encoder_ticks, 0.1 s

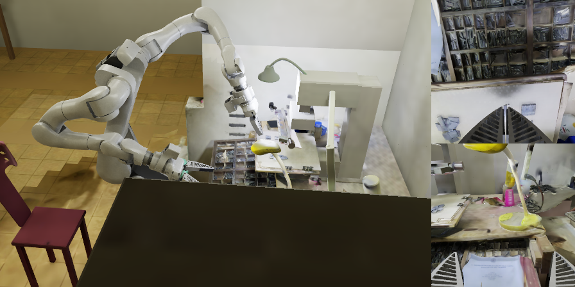R joints -143 5 9 -166 6 -23 7, 357 -261 155, 94 0 -35, -1 -100 -2, 119. L joints -48 38 120 -113 16 -15 -62, 551 78 172, 40 0 -92, 5 100 2, 3. Camera 514 -1551 1217, -8 82 -56, 99 10 0
421,2106,2149,160,2111,1782,2132,119,1499,2482,3413,765,2225,1873,1337,3

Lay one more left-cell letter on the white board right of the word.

421,2106,2149,160,2111,1782,2132,119,1532,2445,3410,835,2226,1880,1354,0
